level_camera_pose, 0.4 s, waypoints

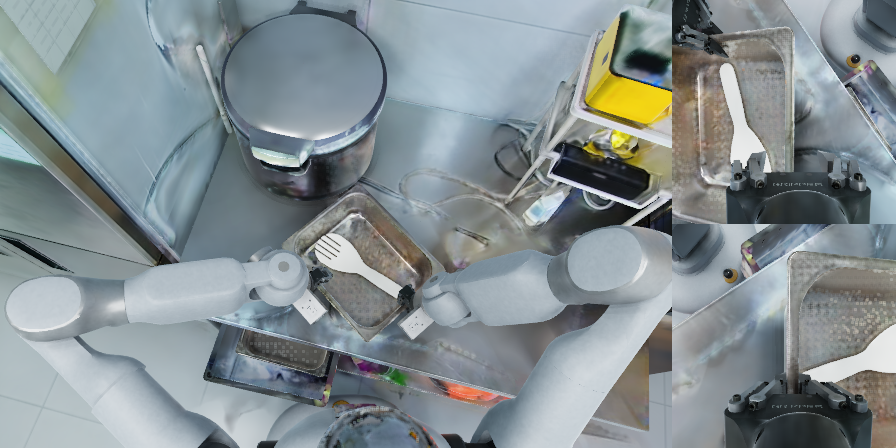R 171 1165 277, -17 96 20, -63 -27 72, 12. L -31 1090 295, 22 96 20, -72 29 -63, 64. Camera 1821, 1 92 39, 100 -1 0
R543791319483596520437473572012 L492773324522596520428529437064

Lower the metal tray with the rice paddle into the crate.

R543791319483596520437473572000 L497791327521596519429529436064
